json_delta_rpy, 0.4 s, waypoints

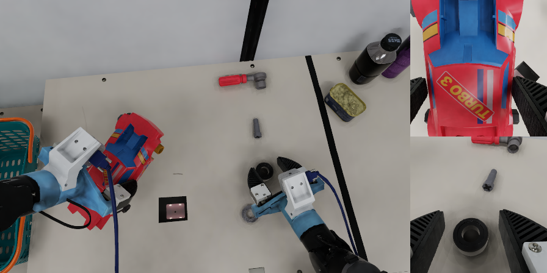R 308 -205 49, 84 23 -49, 26 -96 0, 61. L 319 135 161, 35 -38 -85, -72 -70 2, 94. Camera 169 -44 723, 33 -3 -94, -11 -99 -1

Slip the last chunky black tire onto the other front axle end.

{"right": {"rotation": {"roll": 0.0, "pitch": 0.1, "yaw": 0.0}, "grip": 0.62}, "left": {"position": {"x": 2.7, "y": 1.9, "z": 13.4}, "rotation": {"roll": -1.8, "pitch": -2.7, "yaw": -1.6}, "grip": 0.56}}
